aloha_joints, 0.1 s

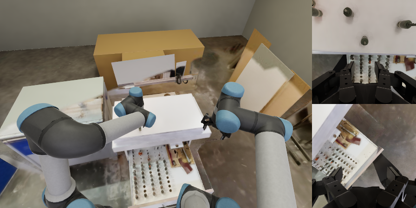R joints -203 -116 116 -88 -91 17, 327 -301 313, -3 0 -100, -64 -77 2, 85. L joints -213 -71 104 -119 -94 -43, 520 100 111, -11 -1 -99, 17 -98 -1, 40. Camera -102 -1 987, 69 -1 -73, -1 -100 0
[-3.723, -1.236, 1.820, -2.071, -1.643, -0.754, 0.47, -3.542, -2.019, 2.020, -1.543, -1.582, 0.295, 1.00]

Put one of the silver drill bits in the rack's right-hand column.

[-3.723, -1.233, 1.818, -2.075, -1.647, -0.753, 0.47, -3.542, -2.019, 2.020, -1.543, -1.582, 0.295, 1.00]
